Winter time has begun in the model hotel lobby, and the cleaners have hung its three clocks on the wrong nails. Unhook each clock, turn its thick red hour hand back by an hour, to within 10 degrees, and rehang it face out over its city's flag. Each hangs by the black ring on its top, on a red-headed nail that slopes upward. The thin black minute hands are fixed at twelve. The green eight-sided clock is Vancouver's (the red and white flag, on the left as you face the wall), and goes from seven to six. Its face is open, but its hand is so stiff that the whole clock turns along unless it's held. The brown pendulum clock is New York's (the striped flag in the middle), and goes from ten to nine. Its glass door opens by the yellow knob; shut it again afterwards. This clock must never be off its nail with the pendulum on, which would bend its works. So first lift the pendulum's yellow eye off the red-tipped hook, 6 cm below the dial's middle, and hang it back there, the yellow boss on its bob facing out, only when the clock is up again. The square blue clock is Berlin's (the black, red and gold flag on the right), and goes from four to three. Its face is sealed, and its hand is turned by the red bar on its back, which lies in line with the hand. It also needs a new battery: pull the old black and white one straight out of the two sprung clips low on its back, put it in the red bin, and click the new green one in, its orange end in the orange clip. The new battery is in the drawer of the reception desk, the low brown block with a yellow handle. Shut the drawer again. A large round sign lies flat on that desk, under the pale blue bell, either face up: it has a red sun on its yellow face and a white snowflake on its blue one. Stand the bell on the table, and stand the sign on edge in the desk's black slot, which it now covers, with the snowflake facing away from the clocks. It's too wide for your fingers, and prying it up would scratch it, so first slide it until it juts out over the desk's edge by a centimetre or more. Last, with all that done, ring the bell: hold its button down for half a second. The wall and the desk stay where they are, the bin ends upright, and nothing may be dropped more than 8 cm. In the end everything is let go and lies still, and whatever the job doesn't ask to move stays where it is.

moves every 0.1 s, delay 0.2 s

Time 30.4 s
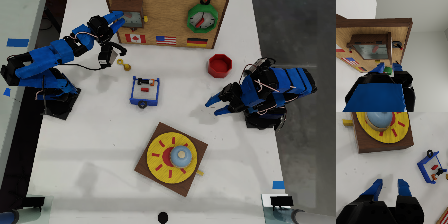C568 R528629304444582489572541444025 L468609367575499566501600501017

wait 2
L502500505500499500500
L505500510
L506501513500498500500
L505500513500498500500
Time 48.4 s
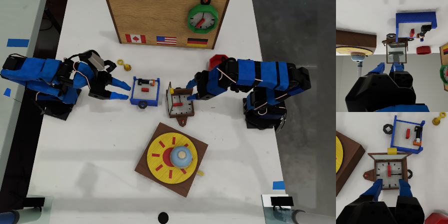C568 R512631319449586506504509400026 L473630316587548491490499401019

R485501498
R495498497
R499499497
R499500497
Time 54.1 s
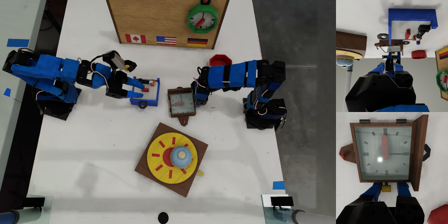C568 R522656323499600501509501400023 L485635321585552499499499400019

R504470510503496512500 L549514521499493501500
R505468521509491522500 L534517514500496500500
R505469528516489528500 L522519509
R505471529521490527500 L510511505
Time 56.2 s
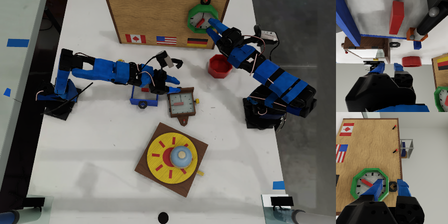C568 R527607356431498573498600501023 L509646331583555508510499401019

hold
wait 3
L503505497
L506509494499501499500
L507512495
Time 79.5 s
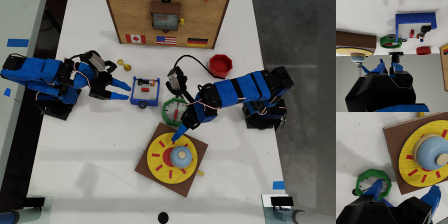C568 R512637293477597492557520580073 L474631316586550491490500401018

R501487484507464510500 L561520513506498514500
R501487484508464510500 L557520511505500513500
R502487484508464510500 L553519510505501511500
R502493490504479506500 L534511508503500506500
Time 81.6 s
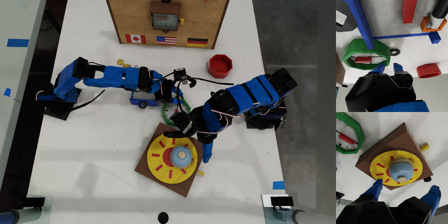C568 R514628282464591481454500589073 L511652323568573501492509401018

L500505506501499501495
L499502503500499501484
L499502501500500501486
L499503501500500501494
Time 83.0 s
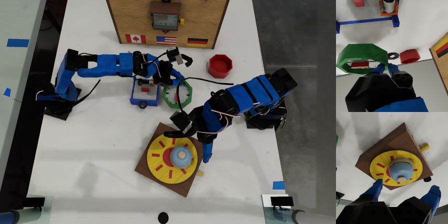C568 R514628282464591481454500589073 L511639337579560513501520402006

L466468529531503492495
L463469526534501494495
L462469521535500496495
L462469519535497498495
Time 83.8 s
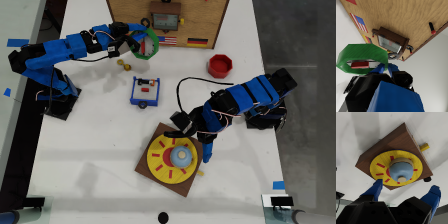C568 R514628282464591481454500589073 L482612361585515550507592462006

L479482517520490502495
L492492523508491500495
L499498514502496500495
L500494503
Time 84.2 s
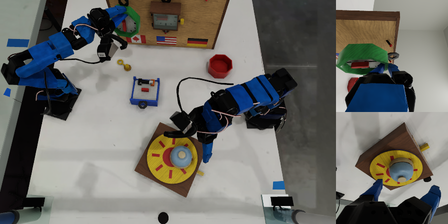C568 R514628282464591481454500589073 L471603368576499565503600498006

L501495498
L501495498
L501496498
L501496498
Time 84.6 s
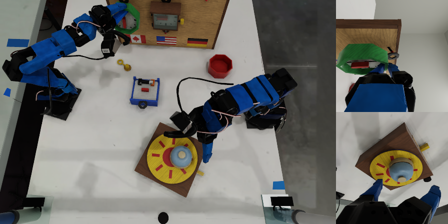C568 R514628282464591481454500589073 L471604371574499567502600499006

L500496499
L500497499
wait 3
L503500497505502494495
L505501495511503489495
L505508496505502495495
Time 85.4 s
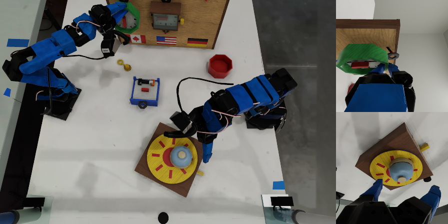C568 R514628282464591481454500589073 L471601370574493566507600503006

L503512499498501503495
L501505500
L501504500
L501504500
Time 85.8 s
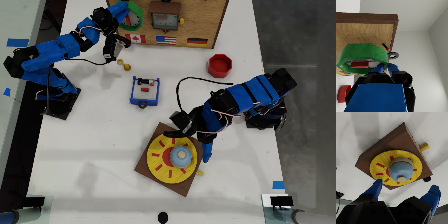C568 R514628282464591481454500589073 L472602369575482564515598510006

L500504500
L500504500
L501503500
hold
L500502500
L500502501
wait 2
L498503504499498501495
L496505508498497502495
L497503506
L498500503
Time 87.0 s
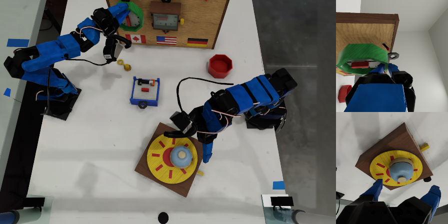C568 R514628282464591481454500589073 L472602369575484564514599509006

L499499505500498499495
L499500508
L499498510500497499495
L500494509501497498495
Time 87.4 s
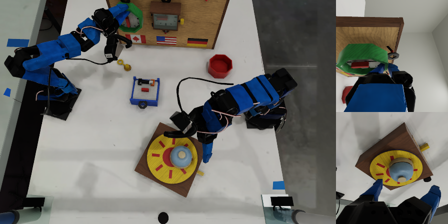C568 R514628282464591481454500589073 L472605371574488566510599507006

L499497511501497497495
L499502512501497498495
L500506508501498498495
L499507504
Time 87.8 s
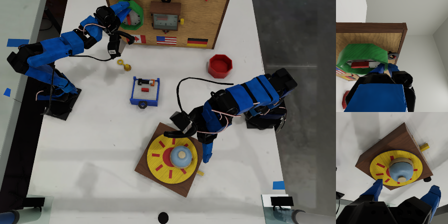C568 R514628282464591481454500589073 L472605375572488568510599507006

L498504502
L498501502
hold
L499501501
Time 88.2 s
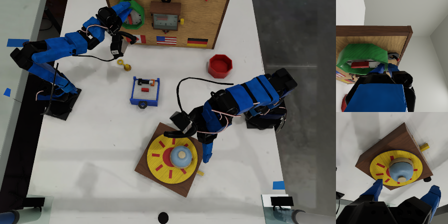C568 R514628282464591481454500589073 L472607376571485569512599509006

L499501501
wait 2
R497508499 L499500501500499500514
R494516497 L499500501500499500509
R494520496 L501507499499501501511
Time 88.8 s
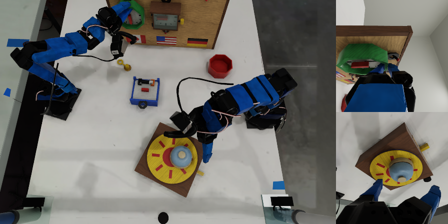C568 R513628281463591481454500589073 L472607376571485569512599509007

R495519497 L504513497499502501505
R497510498 L498510485499503501500
R500505500 L492503474500505501500
R501502500 L496506464503508510500
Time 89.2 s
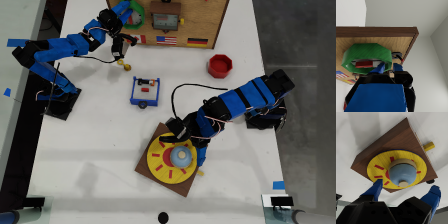C568 R511634280462591481454500589073 L472610376571486569511599508018

L500512460505511519500
R500502500 L506516463507513527500
L510515468510514530500
L510514470512516529500
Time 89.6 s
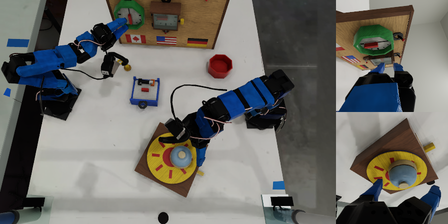C568 R511634280463591481454500589073 L471613362580497559494599513018

L509514471513517528500
L507511471514519526500
L505511471515521525500
L503512472515522524500
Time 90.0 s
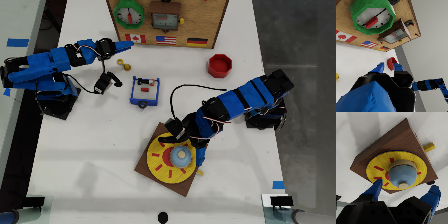C568 R511634280463591481454500589073 L474622349586529542456583534018

L503513472514523524500
L501513473514524523500
L500513473514526522500
L498512474514526521500
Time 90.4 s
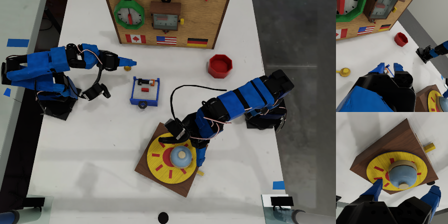C568 R511635280463591481454500589073 L476628338582553524446553565018

L497512475514528520500
L496512475513528518500
L495513476513529518500
L494512477513530518500
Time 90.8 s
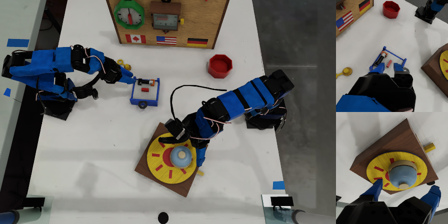C568 R511635280463591481454500589073 L475635327567574508465522591018

L494512477512531517500
L497506486506518509500
L499500495501505502500
L500498498
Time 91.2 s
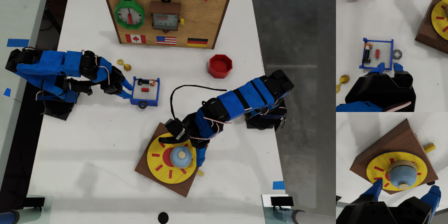C568 R511635280463591481454500589073 L472641318549587498502501600018

L499498499
L499498499
L500499498
hold
hold
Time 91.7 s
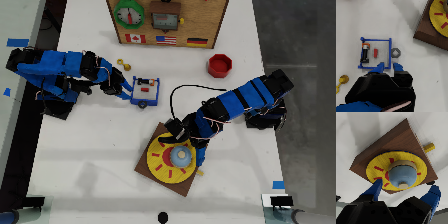C568 R511635280463591481454500589073 L472641318547588498504500600018

hold
hold
R496507500500501500500
R492514501
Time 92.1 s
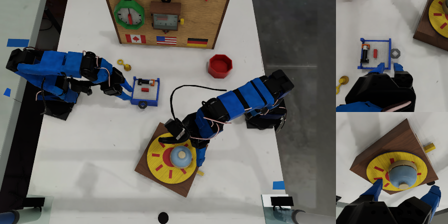C568 R511635280463591481454500589073 L472641318547588498504500600018

R492518500
R492516499
R497510495499500500493
R502506491499499499493
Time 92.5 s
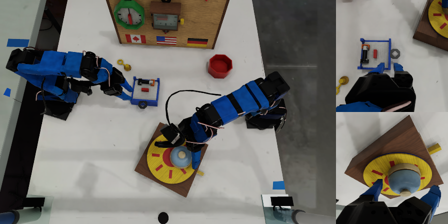C568 R508640279463591481453500588073 L472641317548588498504500600018

R502502494499500499475
R500500498499501500479
R499498500499501501486
R498498500499501501489
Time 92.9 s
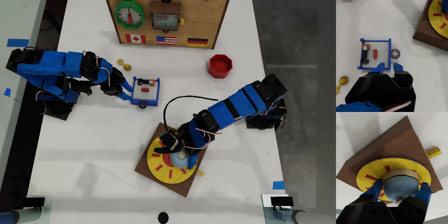C568 R509643277465592481452500588059 L472641317548588498504500600018

R499498500499501500489
R498498500499502501489
R500487507499503501490
R501476513499505502490
R514479529498509503490
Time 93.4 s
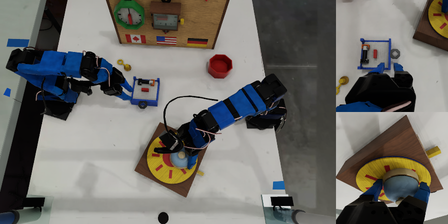C568 R509643277465592481452500588058 L472641317548588498504500600018

R526489544499514502490
R534504549500517499490
R534511547500518499490
R522525541500520500490
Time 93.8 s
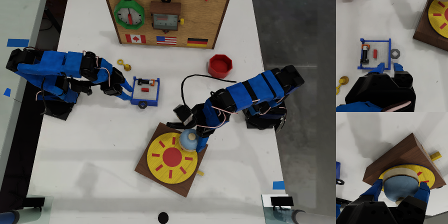C568 R517637290460591485465500594058 L472641317548588498504500600018

R510537535500520500490
R506536522500514499490
R503530511500507500490
R501521505500503499490
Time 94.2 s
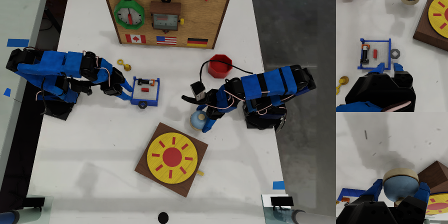C568 R525648305458591495490500599058 L472641317548588498504500600018

R501514502
R499506501
R500502501
hold
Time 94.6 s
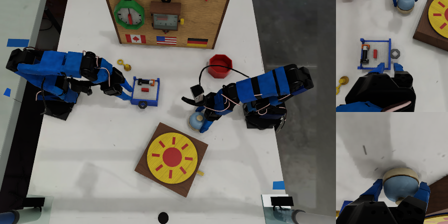C568 R525656306458590497494500600058 L472641317548588498504500600019

hold
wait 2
R499500501500501501514 L502514500
R499500501500501501513 L505528500
R501487504501501499510 L501522500
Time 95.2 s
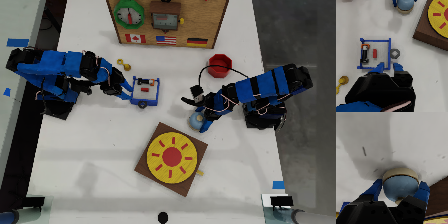C568 R525656306457590497494500600059 L473641317549587498504500600019

R502474506 L498508500
R493466513500509500460
R489467520498516498460
R487476526495527500464
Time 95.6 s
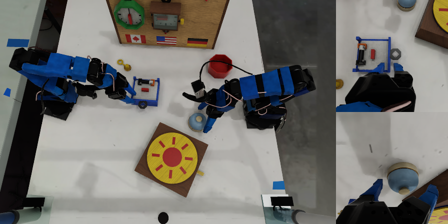C568 R526650309461592499498501600064 L474647317548588498504500600019

R487485529492535500483
R492491523490536500493
R494492516489535501500
R497495512488535501500
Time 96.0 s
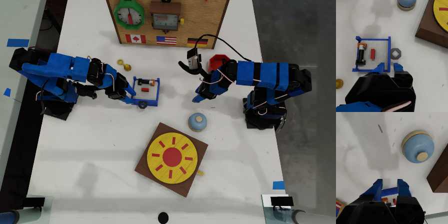C568 R520641319463593507540510591023 L473647317548588498504500600019

R497496510488535503500
R498498508488534503500
R499497507488534503500
R499497507487534502500
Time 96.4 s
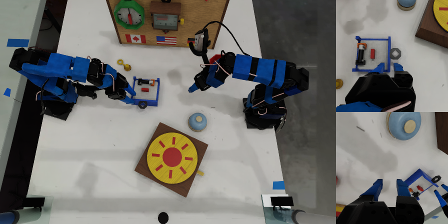C568 R518639323464593509580526555023 L473647317548588498504500600019

R499498507488534503500
R499498507488534504500
R499497507488534503500
R499497508488534503500
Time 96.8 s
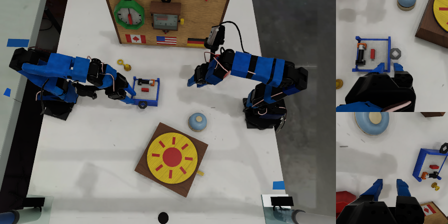C568 R517638327465593510594535502023 L473647317548588498504500600019

R499497508488535504500
R499497507488535504500
R499497507488535503500
R500497508488534503500
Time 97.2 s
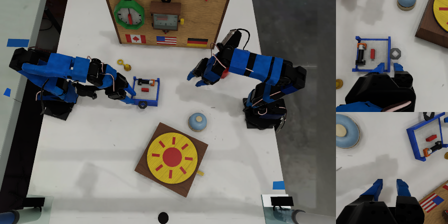C568 R517637330465593512578536448023 L473647317548588498504500600019

R500497508489534504500
R500497507489535504500
R500498507489535504500
R500498508489535504500
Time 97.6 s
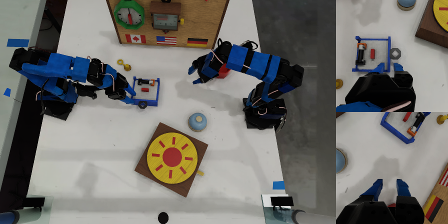C568 R517636334467593513537526411023 L473647317548588498504500600019

R500497508489536504500
R500498504494519502500
R500499501499503500500
hold
